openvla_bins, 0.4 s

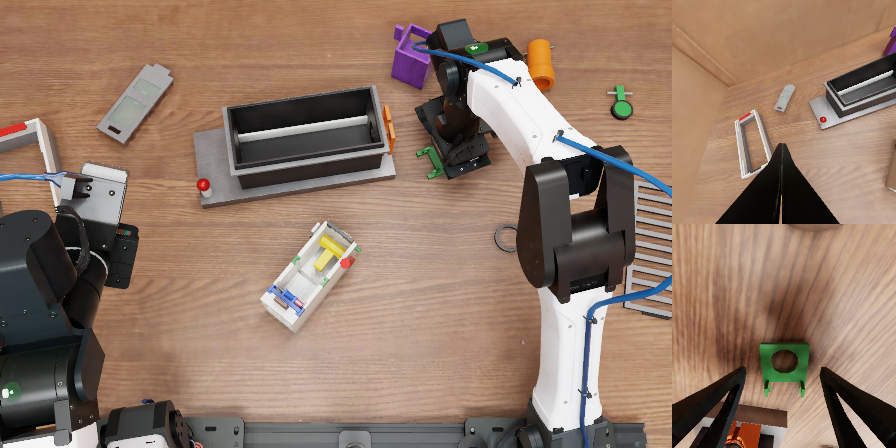R 172 -113 956, -1 30 95, 37 89 -28, 77. L -263 -19 669, -13 -59 79, 93 20 30, 0. Camera 895, 1 -31 -95

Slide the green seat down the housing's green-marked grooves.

128 130 133 128 128 128 212 128 128 128 128 128 128 0
